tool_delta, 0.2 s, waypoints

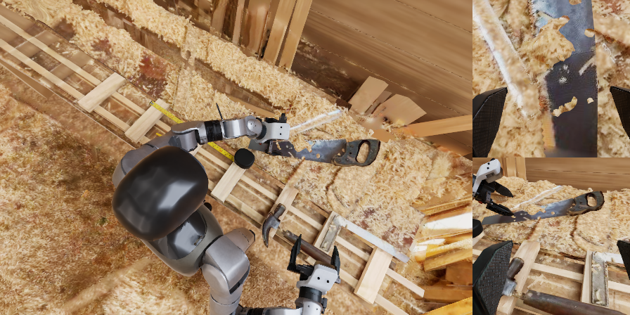R 193 743 0, 29 29 91, 95 4 -31, 82. L 148 897 322, 70 71 0, -13 12 -98, 81. Camera 952, 0 96 28, 100 0 0

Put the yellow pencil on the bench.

R500500500 L510504499499501504501
